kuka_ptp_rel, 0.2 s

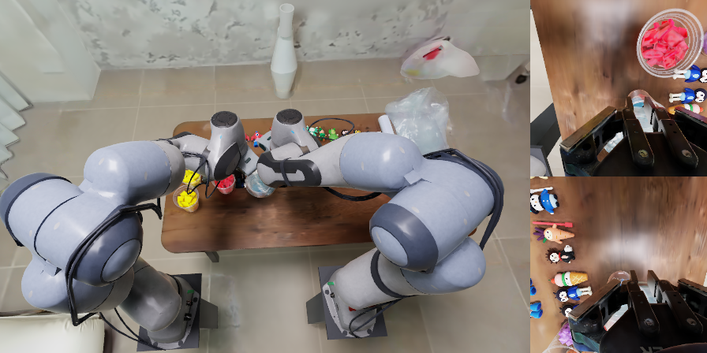R joints 24 -7 7 -149 7 140 -64, 358 -83 126, -7 3 -100, -100 3 7, 22. L joints -40 -6 6 -147 -7 142 61, 361 49 135, -4 -7 -100, 100 1 -4, 22. Camera -117 -1 1090, 46 -3 -89, -6 -100 0

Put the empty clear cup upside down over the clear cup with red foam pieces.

R: PTP_REL {A1 -0.16, A2 0.32, A3 0.03, A4 0.42, A5 -0.11, A6 -0.28, A7 -0.25}
R: GRIP(21.8)
L: PTP_REL {A1 0.01, A2 0.34, A3 0.11, A4 0.42, A5 -0.07, A6 -0.22, A7 0.10}
L: GRIP(21.9)
